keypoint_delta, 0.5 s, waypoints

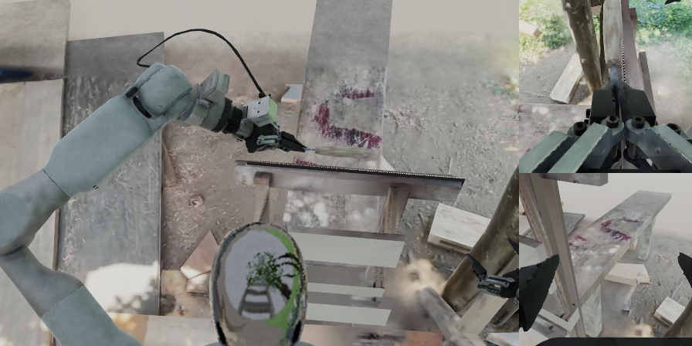R 455 1118 648, -36 25 90, 93 0 37, 92. L 83 991 798, 86 52 -3, -9 9 -99, 6. Camera 1856, 0 80 60, 100 0 0

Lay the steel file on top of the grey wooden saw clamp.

L502520475500500504500501492
